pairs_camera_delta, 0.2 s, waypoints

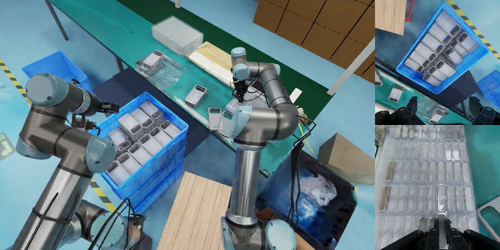R 328 -154 1273, 21 72 66, -70 58 -41, 13. L -310 -54 765, 1 8 100, -100 -6 2, 88. Camera 1039, 3 -55 -84

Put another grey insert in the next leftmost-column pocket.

R: position x=-4 y=+0 z=+4 rotation rx=-0.2 ry=+0.0 rz=+0.0 grip=-1 | L: position x=+0 y=+0 z=+0 grip=+1
